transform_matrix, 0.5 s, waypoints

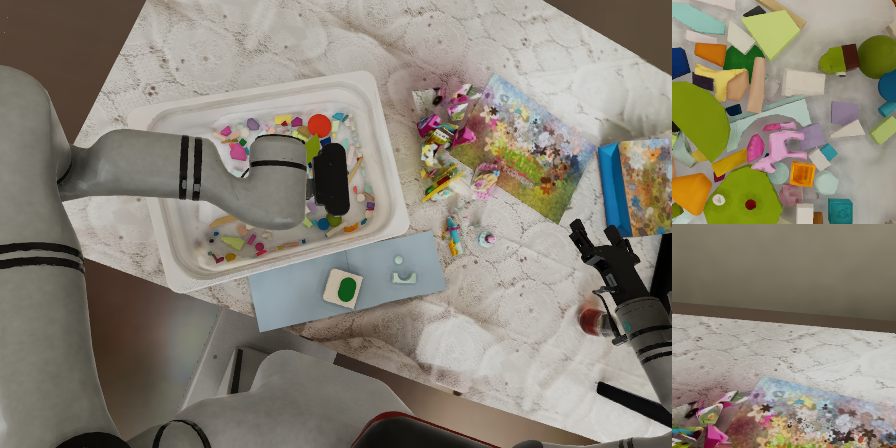R 421 -329 217, 79 21 -58, 25 -97 -1, 64. L 265 180 52, 0 -1 -100, -90 -45 0, 24. Camera 195 177 760, 12 -17 -98, 37 -91 20
right matrix: 0.567 0.249 0.785 0.421 0.140 -0.968 0.207 -0.329 0.812 -0.007 -0.584 0.217; gripper: 0.064
left matrix: 0.446 -0.895 0.005 0.265 -0.895 -0.446 -0.009 0.180 0.010 0.000 -1.000 0.052; gripper: 0.024

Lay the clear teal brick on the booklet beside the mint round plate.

left matrix: 0.436 -0.900 0.016 0.268 -0.899 -0.437 -0.031 0.170 0.035 -0.001 -0.999 0.043; gripper: 0.023
